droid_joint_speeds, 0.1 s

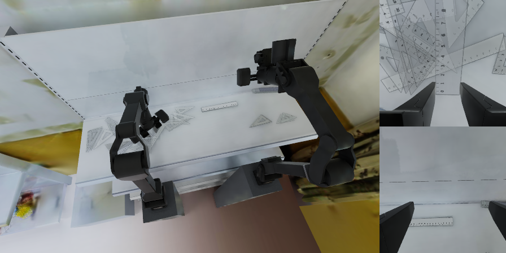R joints 0 71 75 -43 1 1, 362 -239 279, 77 -1 -63, -2 -100 0, 86. L joints -2 97 69 -65 2 -31, 285 220 68, -4 -3 -100, 49 -87 1, 24. Camera -85 118 754, 47 -10 -87, -21 -98 0

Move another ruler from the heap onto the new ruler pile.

[0.00, 0.00, 0.00, 0.00, 0.00, 0.00, 0.01, -0.87, 0.04, 0.06, -0.09, -0.20, 0.49, 0.78]
